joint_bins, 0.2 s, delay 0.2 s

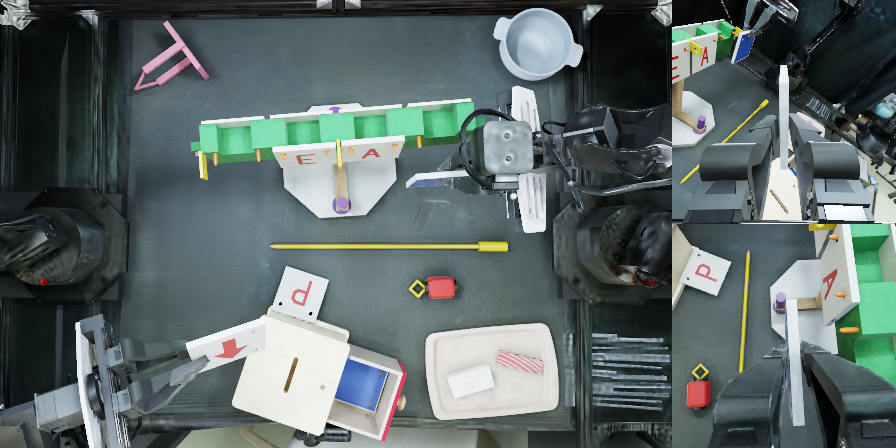R joints -29 -30 30 28 52 -41, 85 -135 286, -4 71 -71, 100 6 1, 7. L joints -57 -25 33 75 72 60, -116 145 357, 27 -92 -29, -81 -38 44, 7. Camera 4 -9 862, 4 1 -100, 0 -100 -1

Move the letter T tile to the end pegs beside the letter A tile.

128 128 127 128 129 128 0 128 128 128 128 128 128 0
